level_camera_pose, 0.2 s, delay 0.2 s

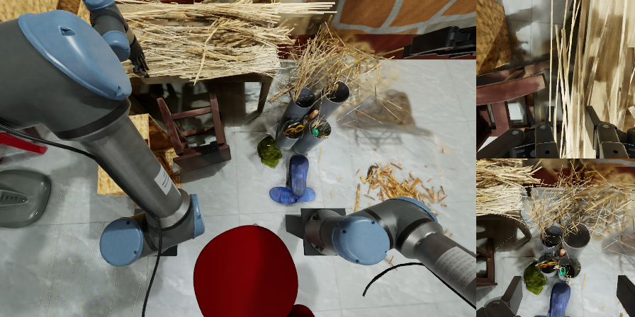R 371 324 295, -2 86 51, 100 2 2, 88. L -388 738 564, 0 100 0, -15 0 99, 31. Camera 1183, 1 97 24, 100 -1 0
R593581324498586551600502502088 L403685391500600500485500599031

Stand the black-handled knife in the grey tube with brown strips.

L403680391500600500485500599001
